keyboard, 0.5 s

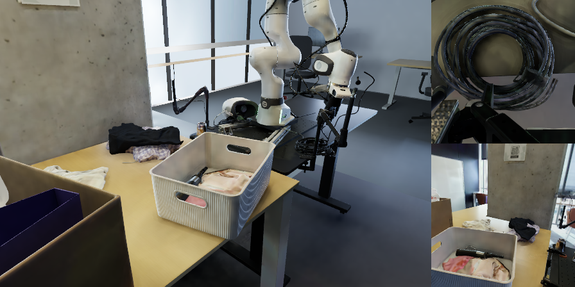R 507 466 1266, -12 99 11, 72 1 70, 79. Camera 565, 0 40 92, 100 0 0

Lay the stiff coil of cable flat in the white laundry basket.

-
